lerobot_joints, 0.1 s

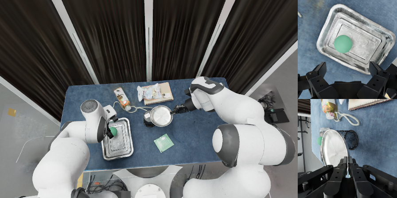R joints -28 16 21 -132 50 120 -99, 471 -161 137, -9 75 -65, 13 -64 -76, 3. L joints 5 -14 -9 -159 -3 145 9, 380 233 158, 0 1 -100, -81 -59 0, 85. Camera 50 -4 1171, 45 -1 -89, -5 -100 -1
{"right_j1.pos": -28.5, "right_j2.pos": 16.5, "right_j3.pos": 20.7, "right_j4.pos": -131.9, "right_j5.pos": 50.0, "right_j6.pos": 119.6, "right_j7.pos": -99.4, "right_grip.pos": 4, "left_j1.pos": 5.5, "left_j2.pos": -14.2, "left_j3.pos": -8.6, "left_j4.pos": -158.7, "left_j5.pos": -3.0, "left_j6.pos": 144.5, "left_j7.pos": 8.7, "left_grip.pos": 100}

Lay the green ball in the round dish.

{"right_j1.pos": -25.7, "right_j2.pos": 19.4, "right_j3.pos": 21.7, "right_j4.pos": -127.8, "right_j5.pos": 47.5, "right_j6.pos": 117.4, "right_j7.pos": -95.4, "right_grip.pos": 1, "left_j1.pos": 6.7, "left_j2.pos": -6.5, "left_j3.pos": -10.0, "left_j4.pos": -157.3, "left_j5.pos": -2.3, "left_j6.pos": 151.0, "left_j7.pos": 0.9, "left_grip.pos": 100}
